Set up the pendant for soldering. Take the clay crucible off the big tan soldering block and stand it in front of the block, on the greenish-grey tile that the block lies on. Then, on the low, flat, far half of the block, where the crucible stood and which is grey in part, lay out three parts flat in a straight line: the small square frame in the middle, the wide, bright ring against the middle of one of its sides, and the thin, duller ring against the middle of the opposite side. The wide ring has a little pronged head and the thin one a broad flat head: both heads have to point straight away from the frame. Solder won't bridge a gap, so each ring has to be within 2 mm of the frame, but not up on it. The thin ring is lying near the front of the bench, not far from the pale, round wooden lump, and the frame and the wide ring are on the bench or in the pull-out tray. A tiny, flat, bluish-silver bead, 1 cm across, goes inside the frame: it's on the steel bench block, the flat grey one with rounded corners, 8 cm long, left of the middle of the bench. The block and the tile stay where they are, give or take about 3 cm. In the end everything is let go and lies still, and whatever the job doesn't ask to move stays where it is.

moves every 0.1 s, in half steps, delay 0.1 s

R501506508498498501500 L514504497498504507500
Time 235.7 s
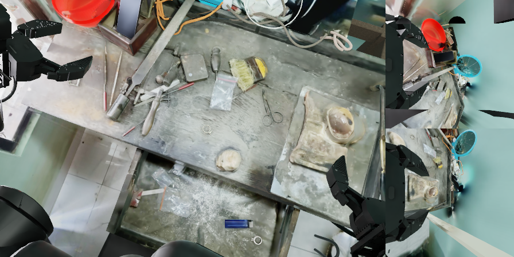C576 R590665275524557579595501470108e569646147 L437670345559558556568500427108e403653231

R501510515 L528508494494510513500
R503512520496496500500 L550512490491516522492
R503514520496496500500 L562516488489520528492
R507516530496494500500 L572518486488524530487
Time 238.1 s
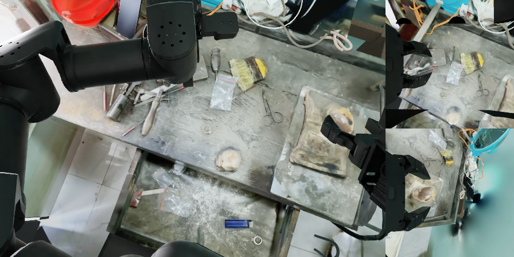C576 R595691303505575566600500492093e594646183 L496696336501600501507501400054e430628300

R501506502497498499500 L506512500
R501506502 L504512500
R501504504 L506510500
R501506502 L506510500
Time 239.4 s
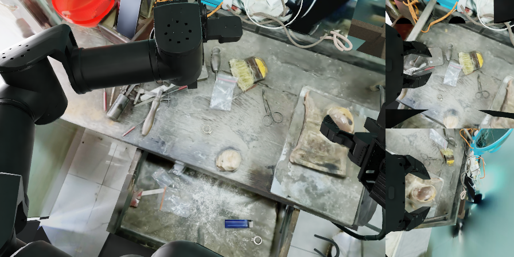C576 R595693304505576565600499493093e596644184 L498700336501600501507501400053e433630300

R501510504 L501508504500500500492
R498508501500498500500 L501506502
R498508501 L501506502498500501490
R503510501500498500500 L503506503498500501490
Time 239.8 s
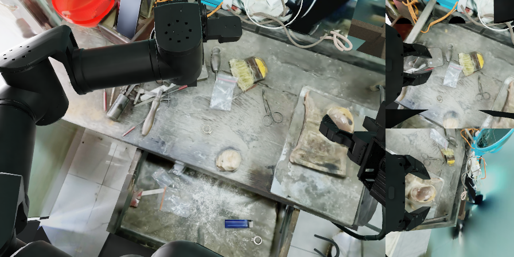C576 R595695305504576564600500494093e596644184 L498701337501600501507501400044e433630300

R499514503 L504506505500500500493
R500508500 L503504503
R498508501500496500500 L501506504500500500490
R499508503 L501506504500500500490
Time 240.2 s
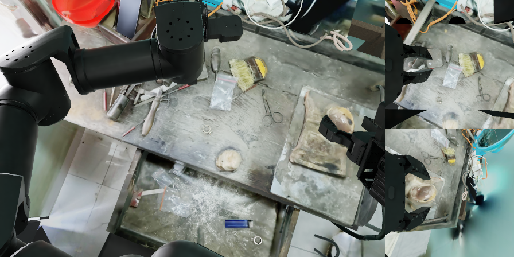C576 R595696305503576564600500496093e597644184 L499702338500600501507501400035e434630299

R503512501 L503508503500500500492
R499508503 L503506503
R498508501500498500500 L503506501
R499508503 L501506502
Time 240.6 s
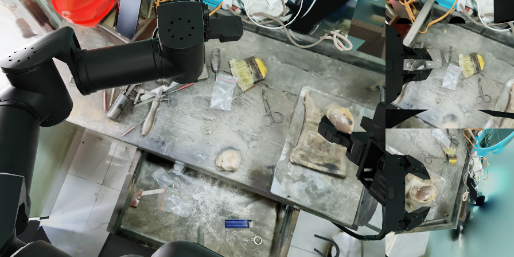C576 R595698305502576564600499497093e597643184 L499703339500600501507501400027e435631299

R502512499500496500500 L502508499
R500508500 L502506499
R502508499 L501506497
R498510501 L500506500
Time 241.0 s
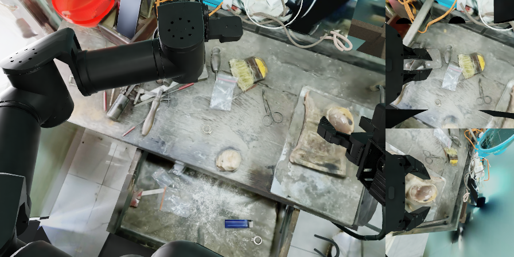C576 R595700306501576565600500499093e598642183 L499704339500600501507501400027e435631299

R497512499500498500500 L502508499
R497508499 L502506499
R499506498 L501506497
L499506498
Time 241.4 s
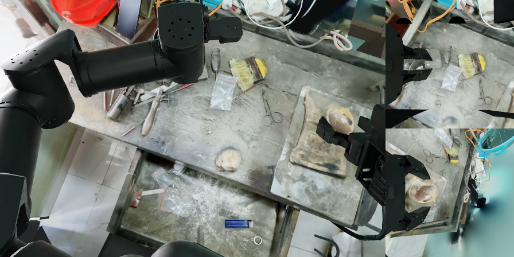C576 R595701306500576565600499500093e598642183 L499705339500600501507501400027e435632299

L501506497
L502506499
L502506499
L500508500
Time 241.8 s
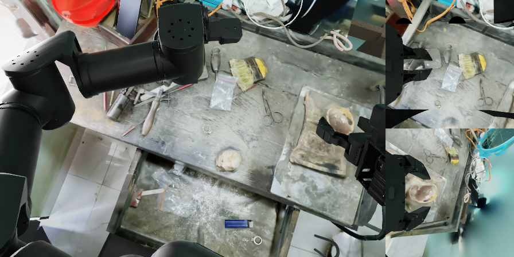C576 R595702306501576565600499500093e598642183 L499706339500600501507501400027e435633298

L501508497
L501508497
L500500500
hold
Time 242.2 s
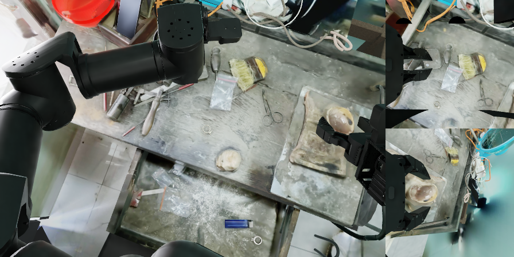C576 R595702306500576565600499500093e598642183 L499706339501600502508502400027e435633298

hold
hold
R500500500500500500486 L500500500500500500490
R500500500500500500486 L500500500500500500490
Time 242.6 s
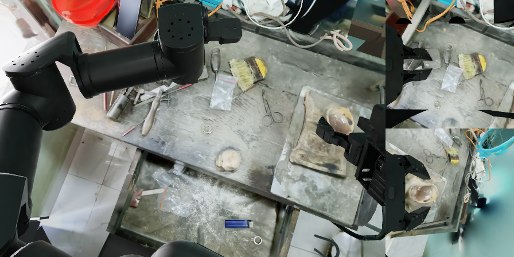C576 R595702306500576565600499500092e598642183 L499706339501600501507501400026e435633298

R500500500500500500467 L500500500500500500480
R500500500500500500473 L500500500500500500485
R500500500500500500482 L500500500500500500490
R502500499500500500490
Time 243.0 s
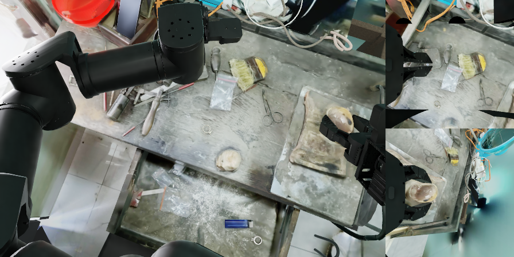C576 R595701306500576565600499500068e598642183 L499706339501600501507501400009e435633298

R502500499500500500490
R502500499500500500490
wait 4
R499488498 L500478500500498496492
R499476496 L500456500502498493492
R499470496500498500490 L521440494503498484492
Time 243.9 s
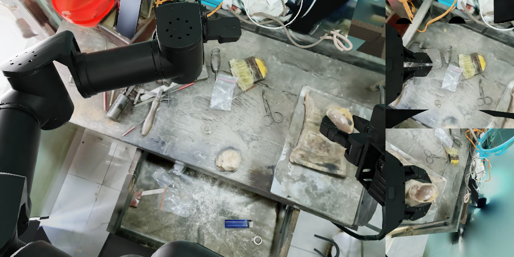C576 R595701305500576564600500500068e598642183 L499704339502600501508501400009e434632298

R498472494 L543438488504498475492
R499474496 L543448484504498475492
R493478486502496499490 L550470479501496480492
R488484473 L565486474502496482492
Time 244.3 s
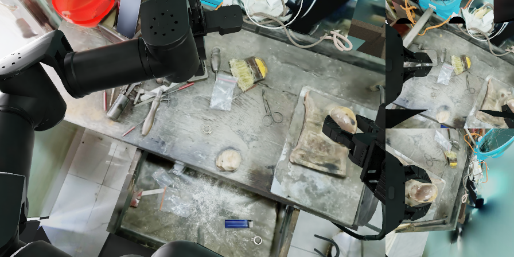C576 R594696304499576564600500501068e599641182 L505693337516599504510502401009e431633297

R485486465 L574490470502498482492
R483488466500496500490 L572494471501498480492
R485490465 L571496473501498480492
R485490465 L572500469500498483492
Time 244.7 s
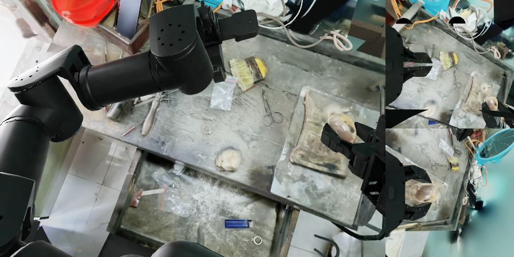C576 R591693298498576565600500504068e600640177 L519692332528596506512503401009e437639293

R490492478 L544498481500498489492e531532469
R489498476500498500490 L544498481500498489492e532534465
R486498469499496498490 L557504475499498485492
R481500460 L571502467499498481492
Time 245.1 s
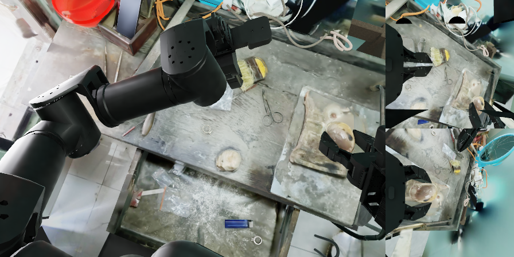C576 R589692292497576564600500505068e600639172 L530691328537593508514503401009e444646287

R487498477 L541500483500498489492
R488500474 L542498482500498489492
R486498469500498500490 L557496481503498484492
R481500460 L572500469499498481492
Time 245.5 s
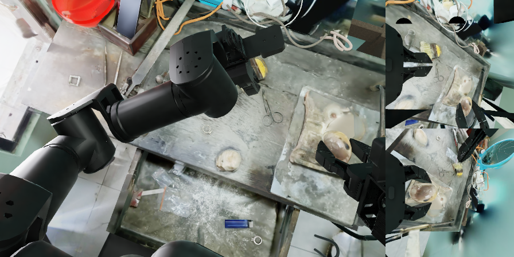C576 R586692287497577564600499506068e600637166 L541691324545589509515502401009e450650280

R487500477 L541502483498498490492
R487500477500498500490 L540500481498498494492
R486498469502496499490 L554500480500498496492e547504472
R481500460 L572498469500500494492
